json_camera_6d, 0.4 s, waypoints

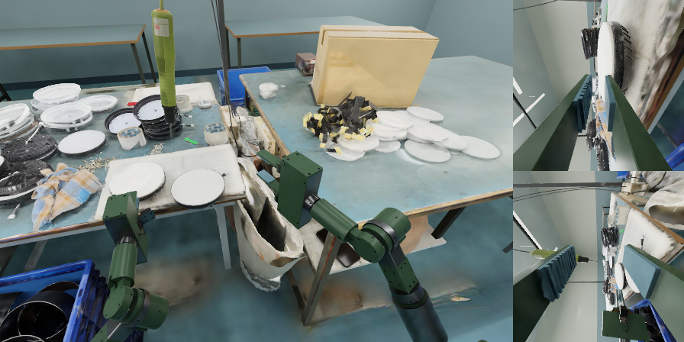R 17 -15 587, -61 -51 61, 0 77 64, 55. L -321 72 635, -31 -53 79, 2 82 56, 15. Base. Head 0 40. Camera 522, 0 -77 -64
{"right": {"position": [0.017, -0.015, 0.587], "rotation": [0.796, -0.384, 0.468, -0.004, 0.770, 0.638], "gripper": 0.055}, "left": {"position": [-0.321, 0.072, 0.635], "rotation": [0.950, -0.196, 0.245, 0.024, 0.825, 0.565], "gripper": 0.015}, "base": [0.000, 0.000, 0.000], "head": [0.000, 0.700]}

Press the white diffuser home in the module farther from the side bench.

{"right": {"position": [0.017, -0.015, 0.587], "rotation": [0.796, -0.384, 0.467, -0.003, 0.771, 0.637], "gripper": 0.056}, "left": {"position": [-0.321, 0.048, 0.608], "rotation": [0.949, -0.197, 0.248, 0.023, 0.825, 0.565], "gripper": 0.013}, "base": [0.000, 0.000, 0.000], "head": [0.000, 0.699]}
